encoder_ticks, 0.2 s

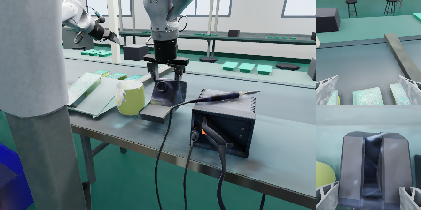R joints 35 -21 -62 -133 145 21 -54, 284 -233 108, 14 -1 -99, -1 -100 1, 59. L joints 71 -53 -66 -106 -61 47 30, 561 190 182, 82 -13 -56, -15 -99 1, 83. Camera -305 -493 318, 82 41 -40, 44 -90 0
2441,1807,1338,539,3702,2285,1434,59,2853,1448,1294,843,1359,2579,2385,83

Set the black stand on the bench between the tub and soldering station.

2406,1790,1336,555,3676,2263,1460,19,2853,1448,1294,843,1359,2579,2385,83
